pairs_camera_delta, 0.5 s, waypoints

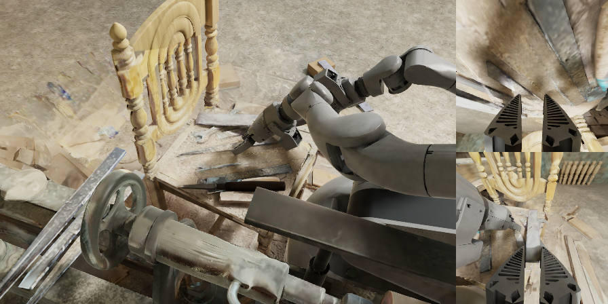R 196 -105 1268, -69 29 66, 28 -74 62, 40. L 41 -24 1278, -49 34 80, -49 65 -58, 60. Camera 981, 0 -64 -77

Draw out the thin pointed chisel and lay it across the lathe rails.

R: position x=+0 y=+0 z=+0 rotation rx=+0.1 ry=+0.0 rz=-0.1 grip=-40 | L: position x=+11 y=+22 z=-16 rotation rx=-1.4 ry=-1.5 rz=-7.1 grip=+1
